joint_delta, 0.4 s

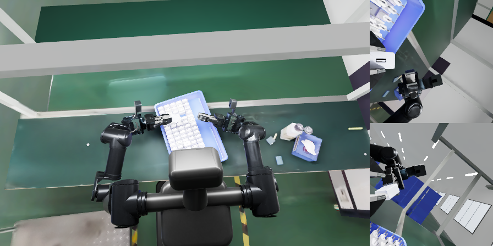R joints 0 -16 -2 -101 -50 56 60, 393 -76 227, 23 96 17, 61 -1 -79, 24. L joints -1 28 -4 -113 40 55 -55, 396 93 219, 20 -96 -19, -78 -27 56, 24. Camera 35 22 1250, 31 -1 -95, -7 -100 -1

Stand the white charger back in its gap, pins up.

R498534528489506493464499 L563453565521557472477476
